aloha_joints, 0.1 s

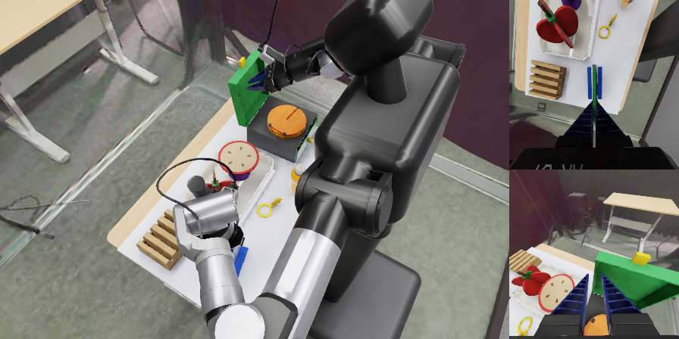R joints -5 -32 3 -137 -31 65 -85, 436 -177 298, 80 34 -49, 40 -91 3, 26. L joints 10 84 3 -137 81 72 124, 224 283 227, 6 -26 -96, -97 -24 0, 6. Camera -57 585 1182, 29 -47 -84, -85 -53 0
[0.182, 1.461, 0.060, -2.392, 1.422, 1.253, 2.164, 0.06, -0.092, -0.555, 0.052, -2.387, -0.537, 1.138, -1.482, 0.25]

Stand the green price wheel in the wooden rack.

[0.231, 1.496, 0.198, -2.418, 1.511, 1.291, 2.158, 0.00, -0.066, -0.582, 0.096, -2.371, -0.602, 1.092, -1.548, 0.26]
